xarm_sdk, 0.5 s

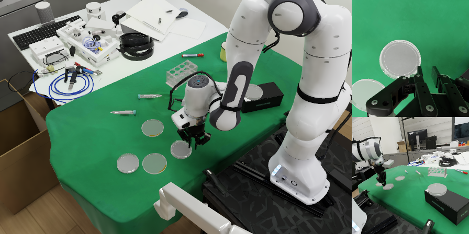R 321 194 60, -1 0 -100, -84 -54 0, 23. Camera -213 736 1053, 52 -43 -74, -63 -78 1
arm.set_servo_cartesian([320.9, 193.9, 60.4, 179.8, 0.2, -57.1])
arm.set_gripper_position(221)

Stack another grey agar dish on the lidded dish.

arm.set_servo_cartesian([328.4, 196.5, 57.8, 180.1, -0.1, -58.5])
arm.set_gripper_position(219)
